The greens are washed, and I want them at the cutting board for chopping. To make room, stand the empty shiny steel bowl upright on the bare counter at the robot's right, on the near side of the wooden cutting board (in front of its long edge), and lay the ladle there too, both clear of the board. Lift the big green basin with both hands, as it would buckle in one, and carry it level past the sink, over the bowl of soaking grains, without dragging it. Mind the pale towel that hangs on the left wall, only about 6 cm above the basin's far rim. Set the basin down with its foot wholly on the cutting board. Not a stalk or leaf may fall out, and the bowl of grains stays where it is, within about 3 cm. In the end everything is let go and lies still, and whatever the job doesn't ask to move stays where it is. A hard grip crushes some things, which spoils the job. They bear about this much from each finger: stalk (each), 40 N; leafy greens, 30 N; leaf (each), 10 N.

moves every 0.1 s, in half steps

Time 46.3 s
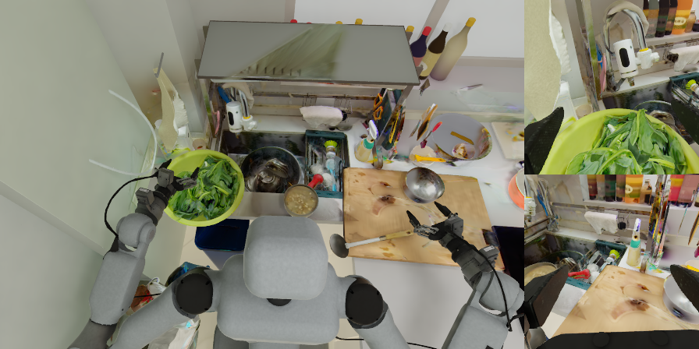C560 R630731357470527591595499532101e612749217 L438729398529528591595501469101e388739246

R512510512
R524518525
R540528539500500500493e535460509
R547532544500500500493e543452512
R551542543497502501491
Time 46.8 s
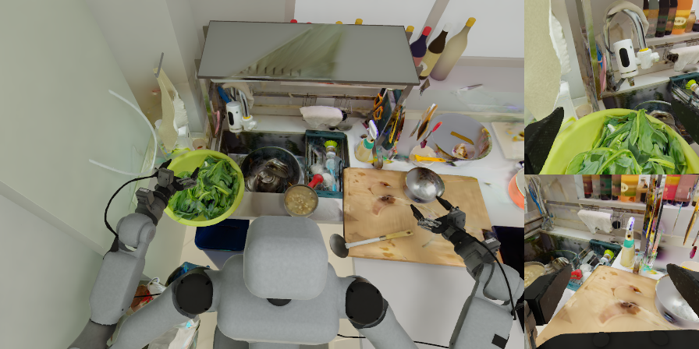C560 R637736365469527591595498532095e619743220 L438729398529528591595501469101e388739246

R550540545497502501494
R550538545499500502493
R550534545499500502495
R552536546499502502493e541482537
R550536547500502500495e540482539
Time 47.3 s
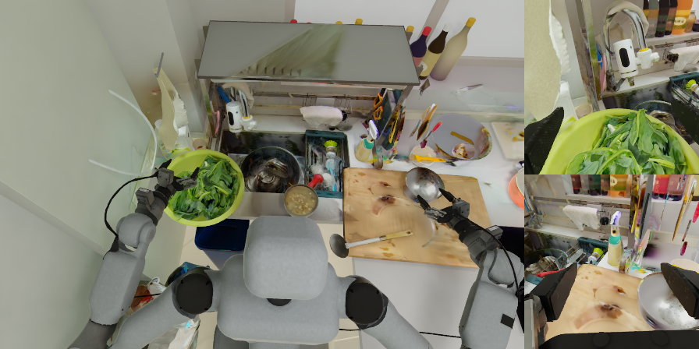C560 R649745377469527591595499532085e630740229 L438729398529528591595501469101e388739246

R550540545498502499492
R553538544498502499495
R553536544497502501493
R553538544497502501495
R553536544496500500492
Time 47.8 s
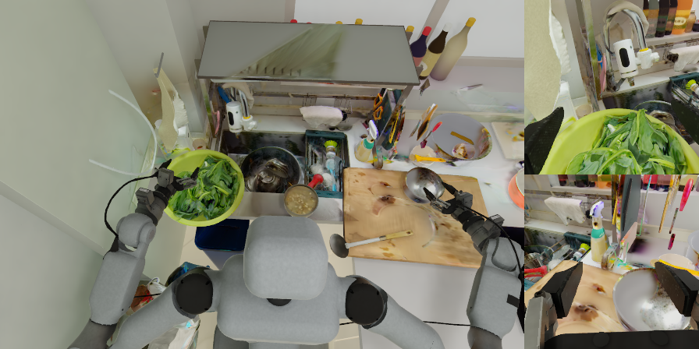C560 R661754388470528591595499532075e639736240 L438729398529528591595501469101e388739246

R551536543496500500495
R553534544496502500493
R552538542494502499495
R552538542491502501492
R554538542491502501494
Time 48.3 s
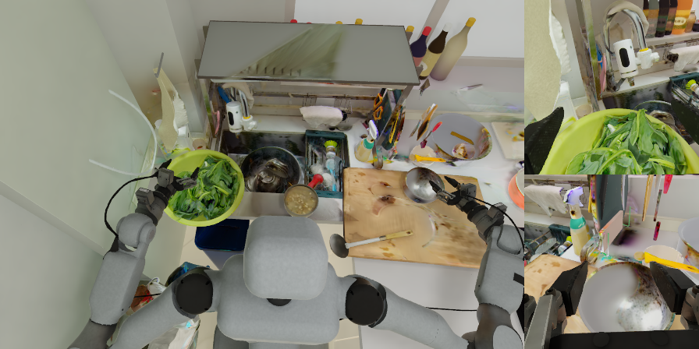C560 R672762399470533589595501532065e647730255 L438729398529528591595501469101e388739246

R556538541489502500492
R557540539486502498495
R558538538482504497492
R556540537479504498494
R555542530472504499491
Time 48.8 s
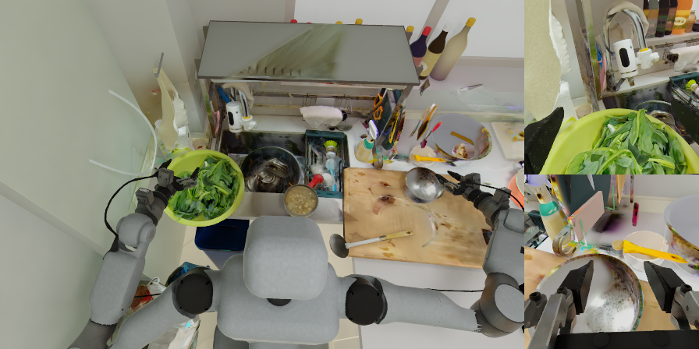C560 R684771410471546584595505530054e652719275 L438729398529528591595501469101e388739246

R552540520468504497494
R540526513477504497500
R532520503473504497500
R528522496462504497500
R519508495460504496500
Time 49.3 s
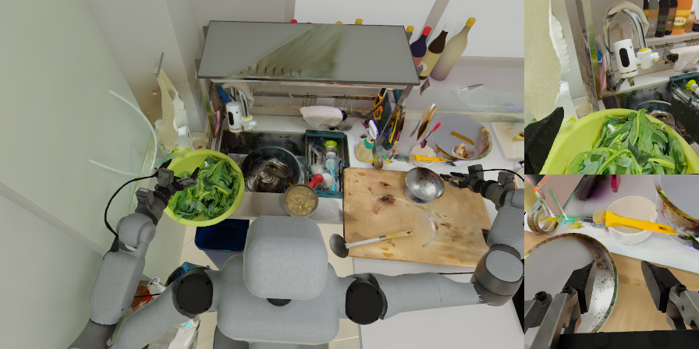C560 R691777411474568569596512525050e652710292 L438729398529528591595501469101e388739246

R514502487462504497500
R510496482468504499500
R504492486475504498500
R504494486479504498500
R501494487484502497500
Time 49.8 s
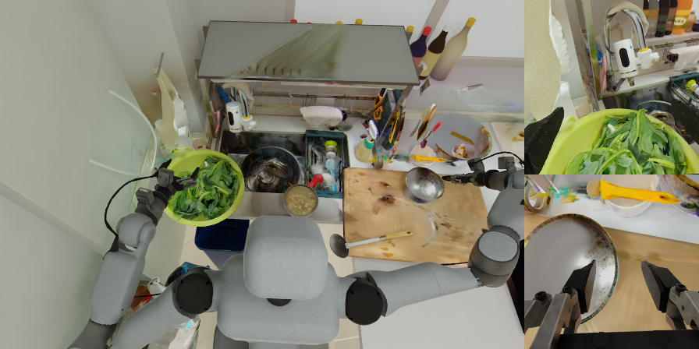C560 R692777407476583550597516519050e650704302 L438729398529528591595501469101e388739246

R501496494492500499500
R501496494492502499500
R500498489487502499500
R497494492485500500500e487476531
R501496494489500500500e488478529
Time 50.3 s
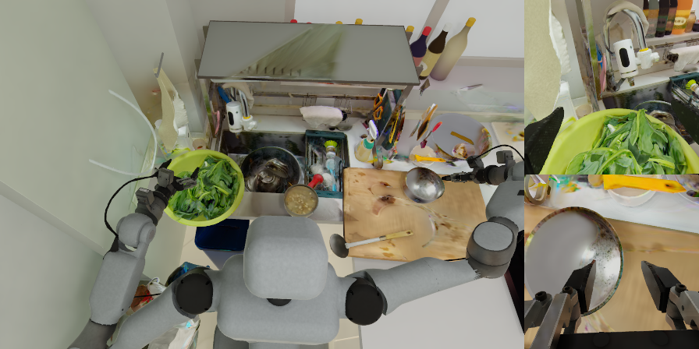C560 R691776406476588542597518517050e648701307 L438729398529528591595501469101e388739246

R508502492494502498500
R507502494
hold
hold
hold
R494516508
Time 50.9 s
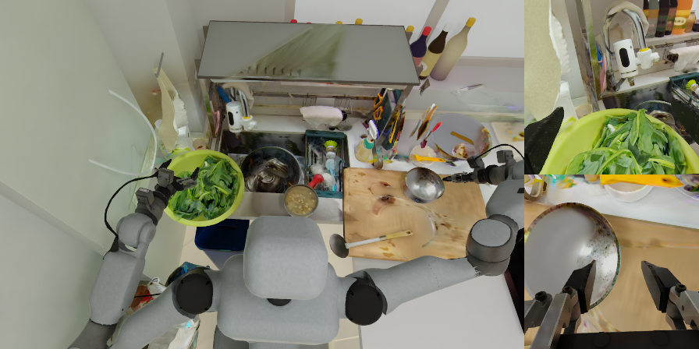C560 R692777405478588541597517516050e647700308 L438729398529528591595501469101e388739246

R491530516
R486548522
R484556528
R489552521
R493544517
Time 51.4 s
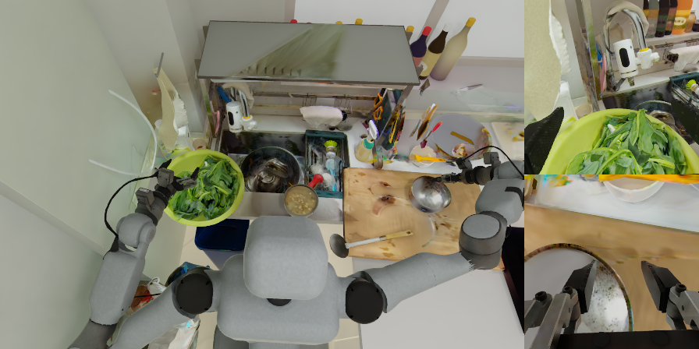C560 R689788410477588541597518516050e646703313 L438729398529528591595501469101e388739246

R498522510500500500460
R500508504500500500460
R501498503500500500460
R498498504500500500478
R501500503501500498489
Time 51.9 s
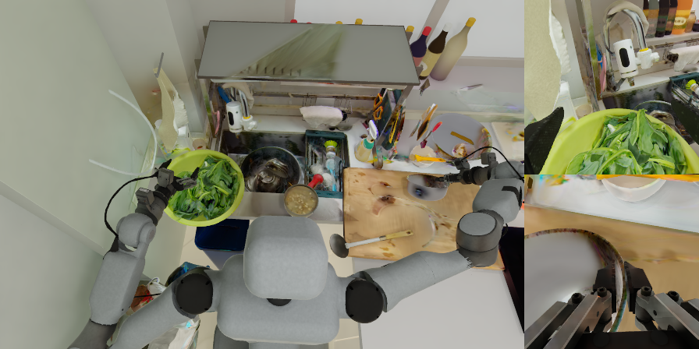C560 R689790411477589541597518516012e646705315 L438729398529528591595501469101e388739246

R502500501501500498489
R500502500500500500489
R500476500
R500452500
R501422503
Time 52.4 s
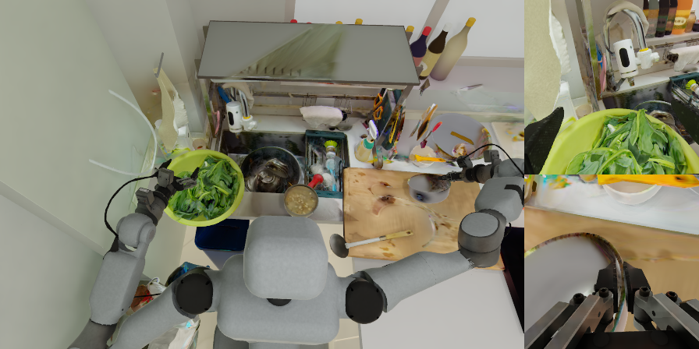C560 R689784411478589540597517516009e646702314 L438729398529528591595501469101e388739246

R498408504502500501491e492454499
R498438506503500499491e493466501
R504476502501500498491
hold
hold
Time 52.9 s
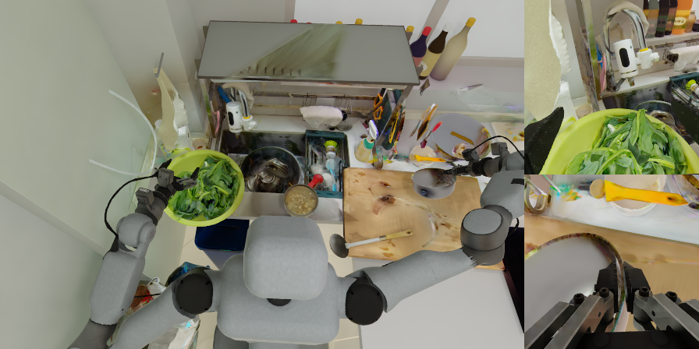C560 R689775411478589540597517516009e645697313 L438729398529528591595501469101e388739246

hold
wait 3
R507494483
R515492465
R523492447
R524492438502502501491
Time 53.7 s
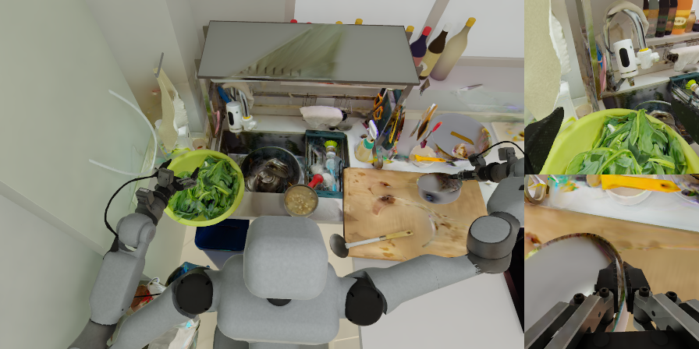C560 R692773403478589541597517516009e647697307 L438729398529528591595501469101e388739246

R525490437
R522490438504502502491
R519490439504502502491
R519490439504504502491e510500435
R518490438504504502491e507504433
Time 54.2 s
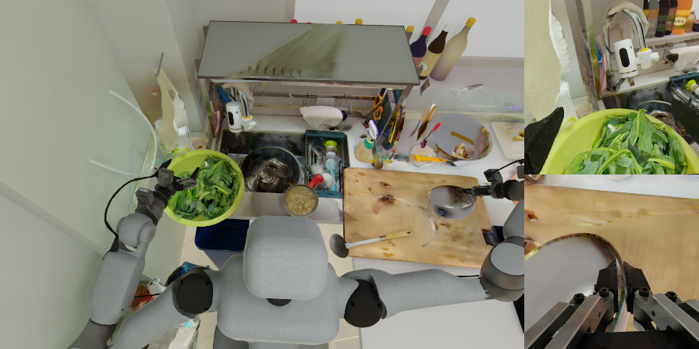C560 R699771387479588543598517513009e650698291 L438729398529528591595501469101e388739246

R521492435504504500491
R517496435506506502491
R512492442508506501491
R510486446510504502491e491472440
R516492433508506501491e484438445
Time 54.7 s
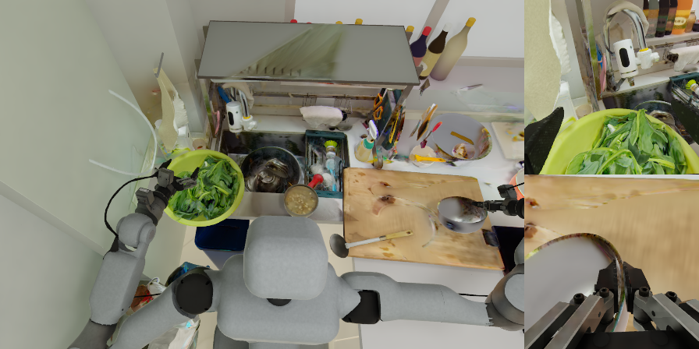C560 R703769372480585549598517510009e651701275 L438729398529528591595501469101e388739246

R528506414503510499491
R523512416503510499491
R514508426504510500491
R514506426506510501491
R512508427506510501491e478462460
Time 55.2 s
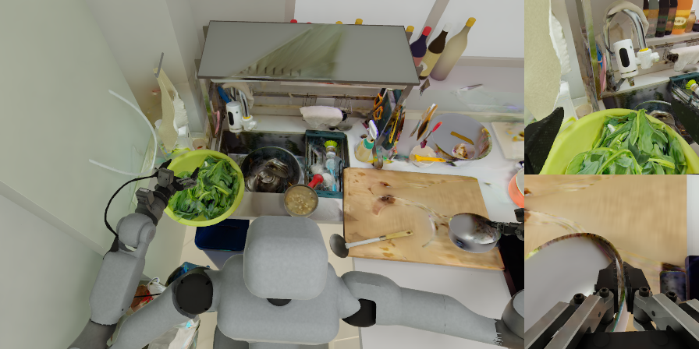C560 R708769355485582555599516503009e646690263 L438729398529528591595501469101e388739246

R512510427506512501491e477466462
R510512424506512501491
R510512426508512501491
R507512427509514499491
R506512429509514499491
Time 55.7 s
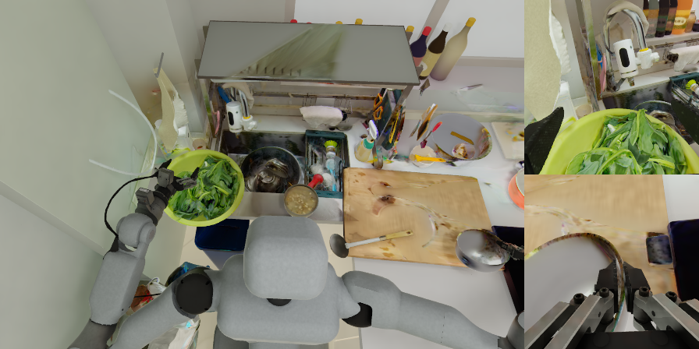C560 R712770335492577564598516492009e640684251 L438729398529528591595501469101e388739246

R502512429510514502491
R504514430512514503491
R504514428513516501491
R504514430513518501491
R499514430513518501491
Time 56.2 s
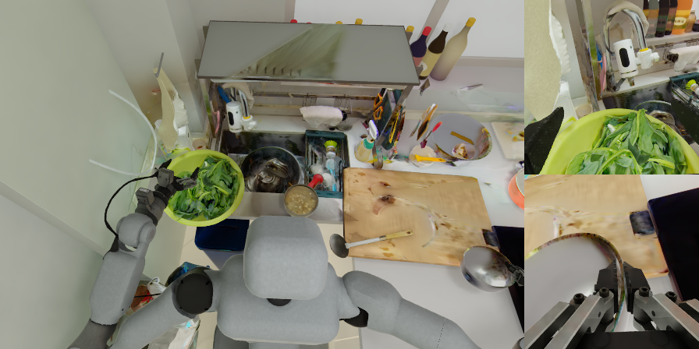C560 R714772317502569572596518481009e634683239 L438729398529528591595501469101e388739246

R500516433513516501491
R500516433513516501491e476506464
R501514431513518501491e478508465
R501516426512518503491
R502514429514516502491
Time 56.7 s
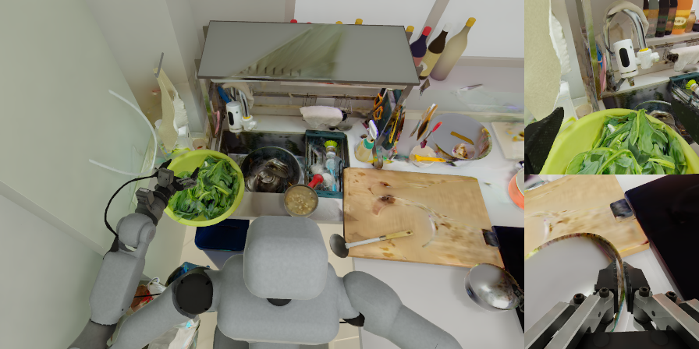C560 R714775300512560579593522469009e627686229 L438729398529528591595501469101e388739246

R502514434514516502491
R506512431513518501491
R504516430513518501491
R503518432513516501491
R504536445511514500491
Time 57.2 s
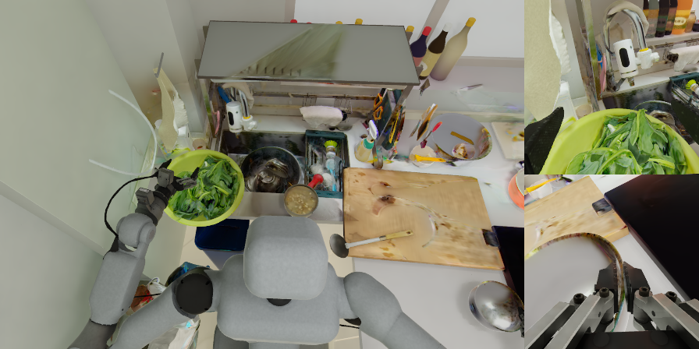C560 R715779283524551583587526459009e622692220 L438729398529528591595501469101e388739246

R504546460509510499491
R502536479504506500491
R501532492
R503532499
R500534500
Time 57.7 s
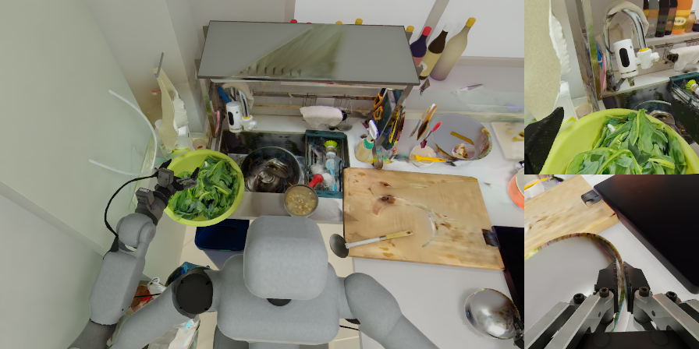C560 R715788279527549583586527456009e621700218 L438729398529528591595501469101e388739246

R502526501
R503522499
R502518501
R502514501
R502512501
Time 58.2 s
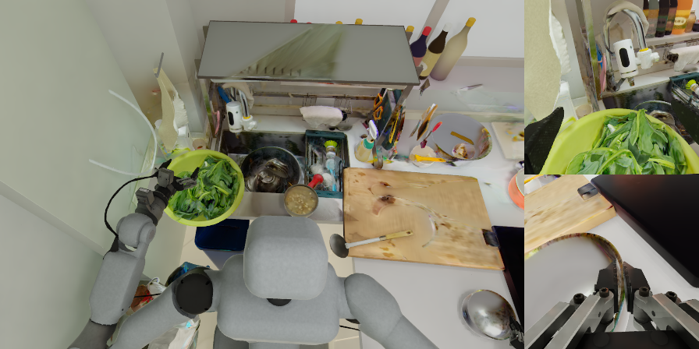C560 R716793278527549583586527456009e622703218 L438729398529528591595501469101e388739246

R502512501
R502514501
R502512501
R501508503
R499504502
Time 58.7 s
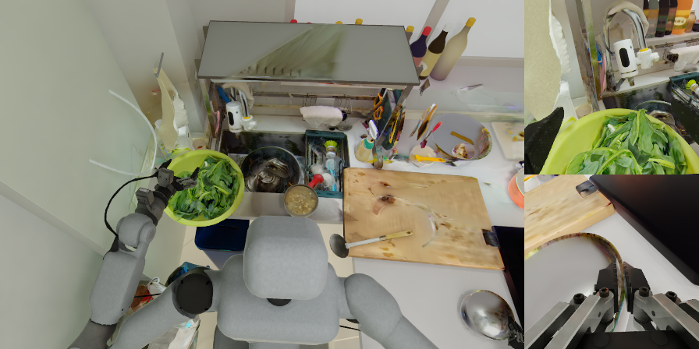C560 R716794278527548583586527456009e623705218 L438729398529528591595501469101e388739246

R500504500
R500504500
R500504500
R500504500
R500504500
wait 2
R500504500499500502531
R498504499499500502531
R494490484502500501526
R490478467503500499509
R481464453
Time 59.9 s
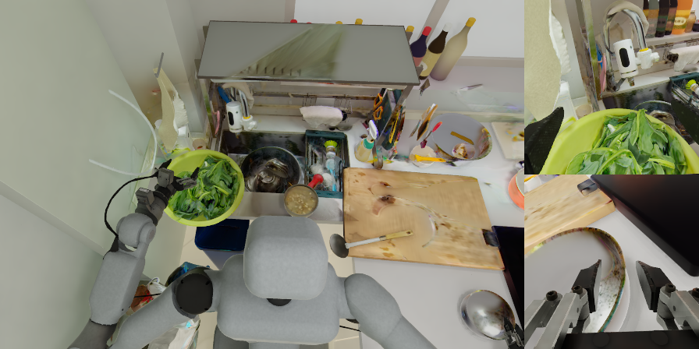C560 R714793274527548583586528456039e621704216 L438729398529528591595501469101e388739246

R475456452
R462450462
R454448476
R445448487500496500500
R441450497498494499500
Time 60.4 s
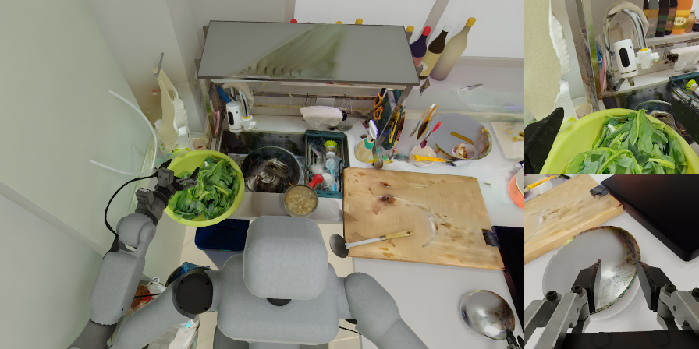C560 R704782266527549583586527456039e612693212 L438729398529528591595501469101e388739246

R437464515496484494500
R434476528494476489500e471464496
R433484541492472488500
R436486544490470487500
R438492548488468486500
